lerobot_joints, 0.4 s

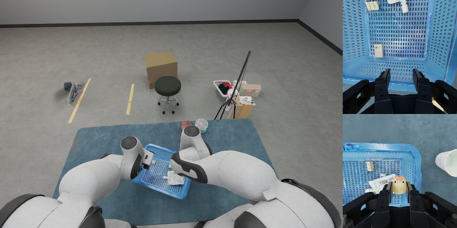R joints 21 -18 -1 -160 0 142 -4, 346 -123 162, 0 1 -100, -36 -93 0, 23. L joints -4 -16 -17 -166 -11 157 55, 356 137 133, 12 -3 -99, -93 34 -12, 40. Camera -53 -18 1082, 64 -3 -77, -4 -100 0
{"right_j1.pos": 20.8, "right_j2.pos": -18.3, "right_j3.pos": -1.1, "right_j4.pos": -160.5, "right_j5.pos": -0.1, "right_j6.pos": 142.2, "right_j7.pos": -3.7, "right_grip.pos": 28, "left_j1.pos": -3.6, "left_j2.pos": -16.0, "left_j3.pos": -16.8, "left_j4.pos": -165.9, "left_j5.pos": -10.7, "left_j6.pos": 157.3, "left_j7.pos": 54.8, "left_grip.pos": 47}

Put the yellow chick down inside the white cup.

{"right_j1.pos": 17.3, "right_j2.pos": -21.9, "right_j3.pos": -4.6, "right_j4.pos": -164.1, "right_j5.pos": -2.7, "right_j6.pos": 142.3, "right_j7.pos": -8.6, "right_grip.pos": 0, "left_j1.pos": -5.0, "left_j2.pos": -11.7, "left_j3.pos": -22.0, "left_j4.pos": -163.4, "left_j5.pos": -10.4, "left_j6.pos": 161.1, "left_j7.pos": 47.5, "left_grip.pos": 47}
